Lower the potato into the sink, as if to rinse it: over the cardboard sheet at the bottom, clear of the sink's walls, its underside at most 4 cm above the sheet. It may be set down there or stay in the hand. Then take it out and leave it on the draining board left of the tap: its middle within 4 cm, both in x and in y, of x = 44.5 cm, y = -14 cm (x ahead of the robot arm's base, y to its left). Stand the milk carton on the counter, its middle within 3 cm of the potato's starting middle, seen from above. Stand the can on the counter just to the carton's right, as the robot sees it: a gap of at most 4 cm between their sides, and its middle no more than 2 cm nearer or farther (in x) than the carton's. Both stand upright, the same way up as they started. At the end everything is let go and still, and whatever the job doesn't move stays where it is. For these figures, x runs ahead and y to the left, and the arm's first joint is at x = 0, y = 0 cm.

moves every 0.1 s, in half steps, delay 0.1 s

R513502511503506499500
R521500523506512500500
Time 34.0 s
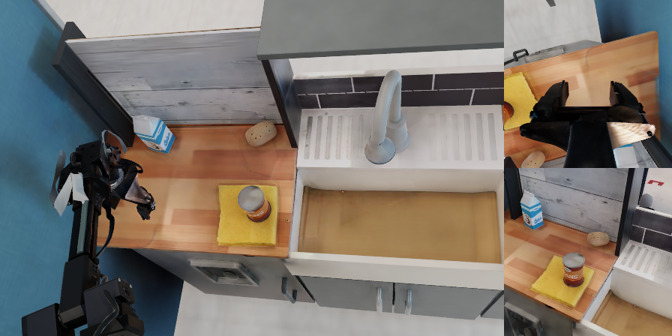C561 R407668320484599498407486535053

R546504543510522497500
R566508558513532494500
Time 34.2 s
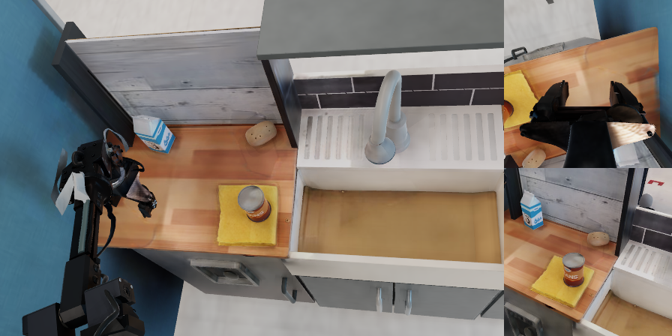C561 R410669323485599502409485539053

R588516573516542491500
R598516581518548492500
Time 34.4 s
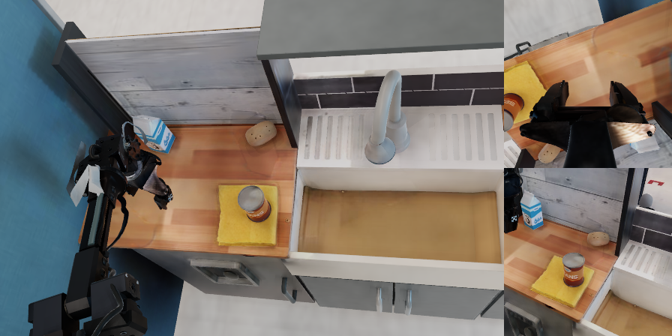C561 R417671329489599508415486550053

R605514584517552489500
R607516585516552487500
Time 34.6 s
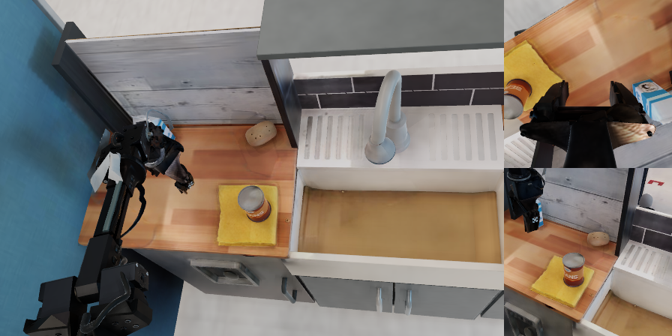C561 R427673337495599515424486564053

R605518584516550487500
R604522581514548486500
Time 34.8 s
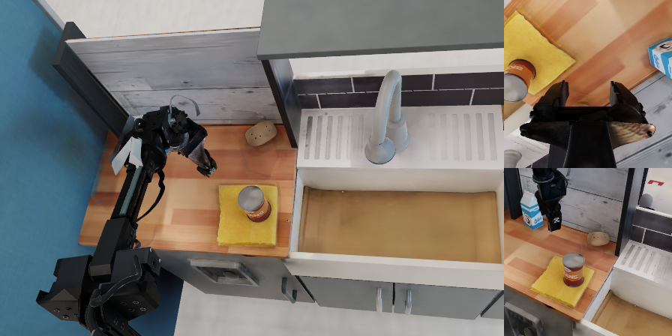C561 R437675346503598521435486575053

R589532569509540486500
R574542559506532489500
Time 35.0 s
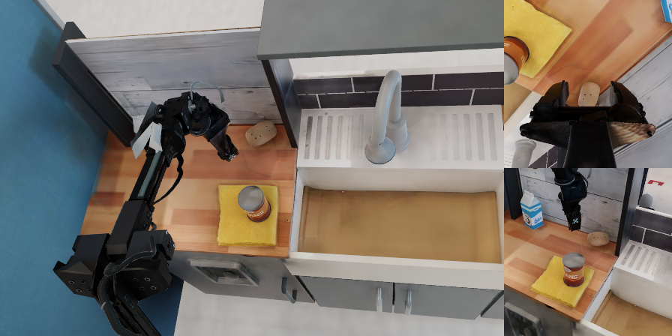C561 R446677353511597524446486583053

R547542541504518495500
R524538526503508497500
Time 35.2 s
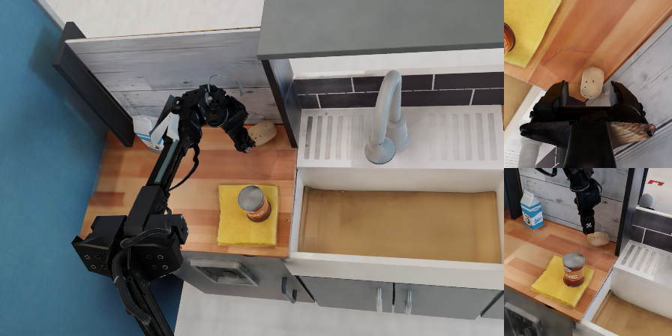C561 R451682357514596523452486587053

R512520513
R504502508
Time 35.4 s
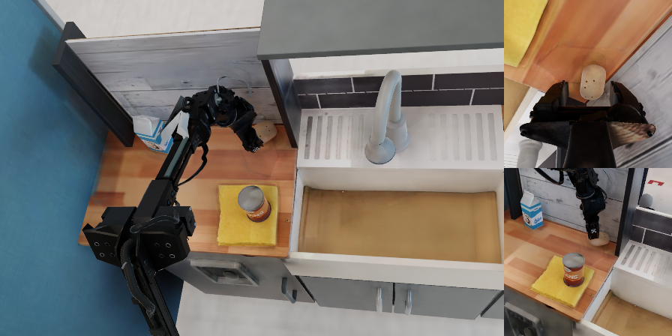C561 R452686357515596523452487587053

R504492508
R504492508
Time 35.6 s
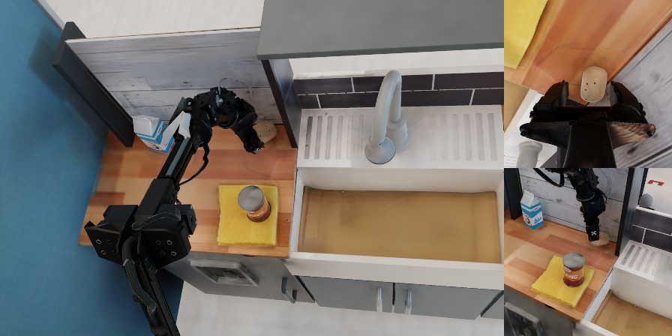C561 R452686357515596523452487587053

R504490508
R504490508
R502494505
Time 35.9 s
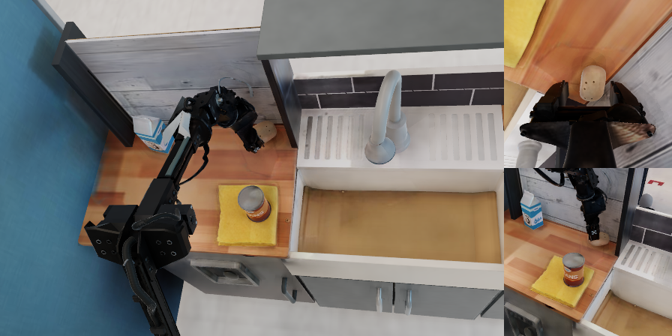C561 R452685358515596523453486587053

R503496503
hold
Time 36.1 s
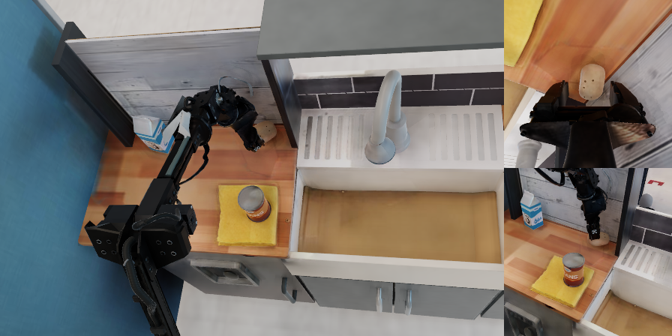C561 R452685358516596524453486587053

hold
hold
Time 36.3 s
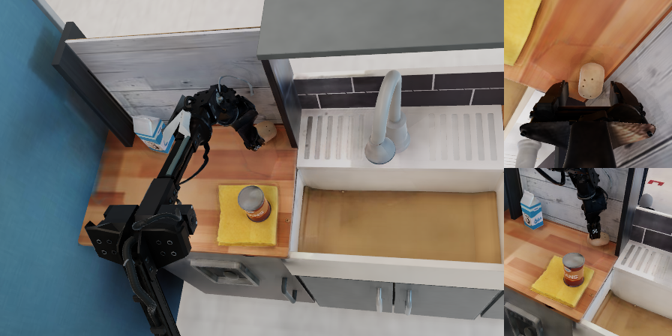C561 R453685358516596524453486587053

hold
R504518501
R508536501
R509548503
